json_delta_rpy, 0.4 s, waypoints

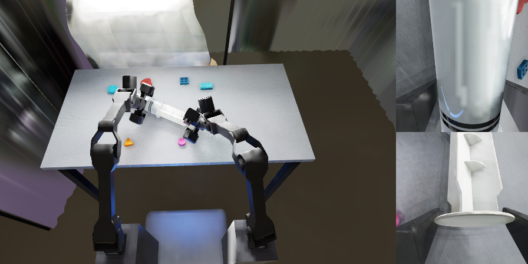R 499 -26 41, 51 48 -71, 83 -47 28, 68. L 606 174 45, 52 -29 -80, 70 -39 60, 63. Camera -112 -34 918, 54 -2 -84, -4 -100 0

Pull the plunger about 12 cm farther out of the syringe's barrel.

{"right": {"position": {"x": -4.0, "y": -6.9, "z": -3.6}, "rotation": {"roll": -0.2, "pitch": 0.3, "yaw": -0.1}, "grip": 0.70}, "left": {"position": {"x": -0.1, "y": 0.0, "z": -2.7}, "rotation": {"roll": 0.1, "pitch": -0.2, "yaw": -0.1}, "grip": 0.61}}
